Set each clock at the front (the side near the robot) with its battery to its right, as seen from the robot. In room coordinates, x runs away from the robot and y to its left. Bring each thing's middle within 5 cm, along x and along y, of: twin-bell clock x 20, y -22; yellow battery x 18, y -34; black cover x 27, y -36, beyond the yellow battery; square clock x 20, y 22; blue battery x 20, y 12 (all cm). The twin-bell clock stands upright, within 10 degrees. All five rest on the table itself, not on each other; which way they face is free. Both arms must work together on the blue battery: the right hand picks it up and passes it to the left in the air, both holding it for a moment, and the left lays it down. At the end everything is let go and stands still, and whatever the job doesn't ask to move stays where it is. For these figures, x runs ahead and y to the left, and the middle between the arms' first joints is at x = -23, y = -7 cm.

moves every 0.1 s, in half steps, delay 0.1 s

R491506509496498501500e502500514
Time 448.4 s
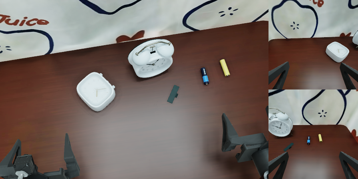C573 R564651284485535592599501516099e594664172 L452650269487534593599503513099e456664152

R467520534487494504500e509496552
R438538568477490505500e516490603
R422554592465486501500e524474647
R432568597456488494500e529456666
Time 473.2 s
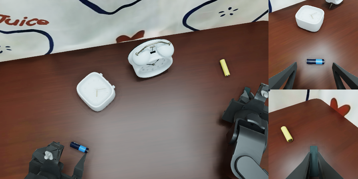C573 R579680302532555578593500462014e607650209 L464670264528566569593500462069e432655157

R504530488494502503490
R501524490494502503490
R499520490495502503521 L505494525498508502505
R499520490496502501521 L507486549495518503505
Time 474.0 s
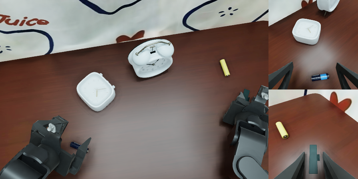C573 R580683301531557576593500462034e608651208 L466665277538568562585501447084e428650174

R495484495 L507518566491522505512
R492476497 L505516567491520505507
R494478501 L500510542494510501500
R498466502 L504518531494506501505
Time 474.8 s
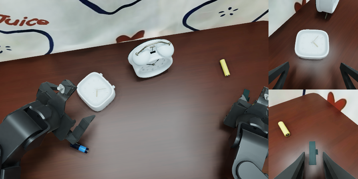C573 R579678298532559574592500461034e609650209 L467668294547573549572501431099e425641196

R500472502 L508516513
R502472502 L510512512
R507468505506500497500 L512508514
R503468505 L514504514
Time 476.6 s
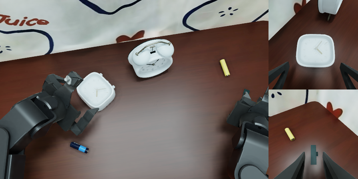C573 R578671298531558576592500461034e611648211 L470672299547574548571501429099e428639202

L520532515
L516532516498502500500
L518532517
L516524516
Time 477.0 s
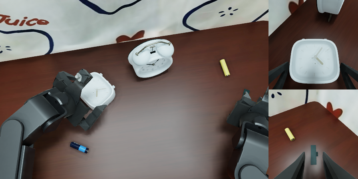C573 R578671298531557576592500461034e611648211 L474678302548574547569501428099e431638206

L514518514
L507512509
L503508505
hold
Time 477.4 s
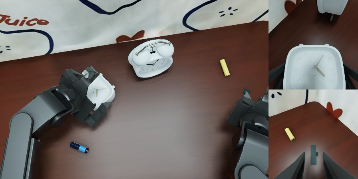C573 R578671298531557576592500461034e611648211 L477681305548574547569500428099e434637209

hold
hold
hold
L500500500500500500460
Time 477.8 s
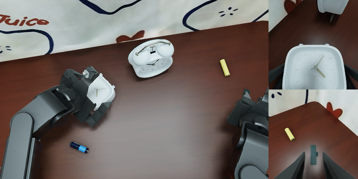C573 R578671298531557576592500461034e611648211 L477681305548574546569500428099e434637210

L500500500500500500460
L500500500500500500460
L500500500500500500460
L500500500500500500460
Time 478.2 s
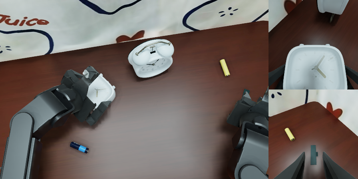C573 R578671298531557576592500461034e611648211 L477681305548574546569500428093e434637210

L500490500
L500478500
L500456502
L502436502
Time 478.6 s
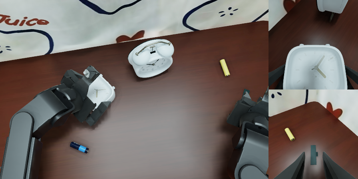C573 R578671298531557576592500461034e611648211 L477680304547576545569500428093e434637210

L499446506506500499490
L499468508506500499490
L495486503
L494490503
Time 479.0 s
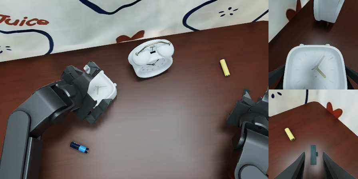C573 R578671298531557576592500461034e611648211 L478674305548575545568500427093e434637210

L494488503
L494490503
L495490503
L496492501
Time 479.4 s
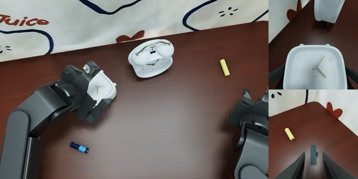C573 R578671298532557576592500461034e611648211 L478674305548575545569500427093e434637210

L496494501
L496498501
L496500501
hold
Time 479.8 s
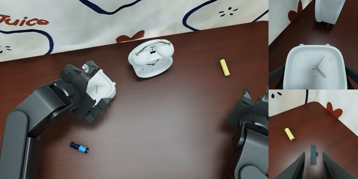C573 R578671298532557576592500461034e611648211 L478673305548575546569500427093e433637209

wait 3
L479502479500492500490
L459500458500486500490
L448506438500486498490
L452524427496486499490
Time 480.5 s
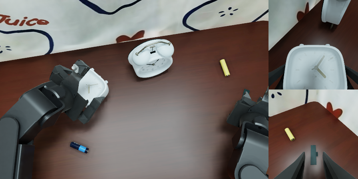C573 R578671298532557576592500461034e611648211 L471670303545574550574501433093e431639204

L461514434498486500490
L464502440502488500490
L460502440502486500490
L458508438500486500490
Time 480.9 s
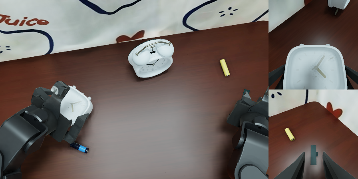C573 R578671298532557576592500461034e611648211 L461671292539574555581501441093e426644190

L459514434500488500490
L459512436500486500490
L458512438498486500490
L460516438498488500490
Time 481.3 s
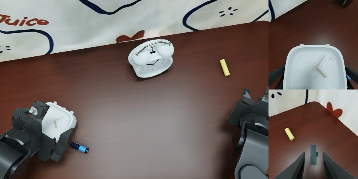C573 R578671298532557576592500461034e611648211 L451672281532574559587501451093e422646177

L456520437498486500490
L456522437498486500490
L462528440498490500490
L466534443500492500490
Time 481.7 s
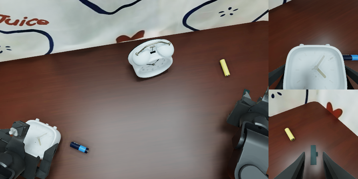C573 R578671298532557576592500461034e611648211 L442674271526574562592501460093e420647165

L476534456
L487534466
L496526483
L494524485
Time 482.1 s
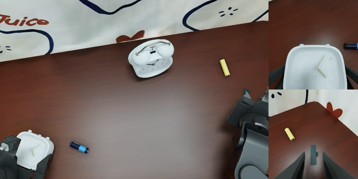C573 R578671298532557576592500461034e611648211 L438677266525573564593501462093e419646158

L496524483
L496522483
L498520486494500501514
L498520486496500501509
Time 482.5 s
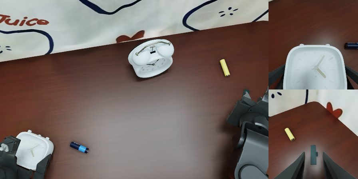C573 R578671298532557576592500461034e611648211 L437678266525573564593501462093e419646158

L498518488496500499508
L498518486
L498516488
L501510492
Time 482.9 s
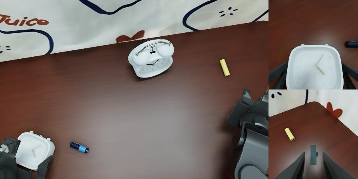C573 R578671298532557576592500461034e611648211 L437679265525573563593501462099e418646157

L501504496
L499490494
L497476490
L493446481504500499500
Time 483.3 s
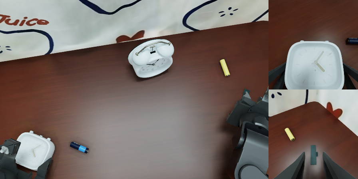C573 R578671298532557576592500461034e611648211 L436680263525575561593500463099e418646156

L495420479512502498500
L493422479514502500500
L497436481512502498500
L503462490508502497500
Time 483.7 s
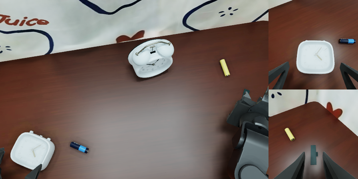C573 R578671298532557576592500461034e611648211 L434668259526571565593500463099e416644151

L505484497
L508494501
L508494501
L508494501
L508494501
L506496501
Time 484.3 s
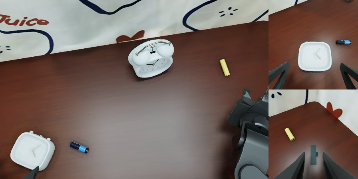C573 R578671298532557576592500461034e611648211 L434665258527569567593500462099e415643149

L504498501
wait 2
R500500502498498500500e502498500
R496500512496494501500e500498502
R495496523496492501500e497498506
